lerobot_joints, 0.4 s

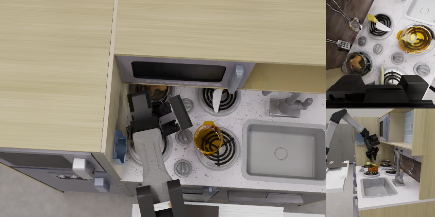R joints 15 114 75 -34 22 77, 410 86 69, 36 -29 -89, -87 -45 -21, 36. Camera 91 35 1475, 26 1 -97, 6 -100 0
{"j1.pos": 15.0, "j2.pos": 113.6, "j3.pos": 74.5, "j4.pos": -33.6, "j5.pos": 21.8, "j6.pos": 77.1, "grip.pos": 48}

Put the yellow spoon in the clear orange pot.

{"j1.pos": 12.6, "j2.pos": 117.6, "j3.pos": 73.1, "j4.pos": -28.1, "j5.pos": 18.9, "j6.pos": 75.2, "grip.pos": 42}
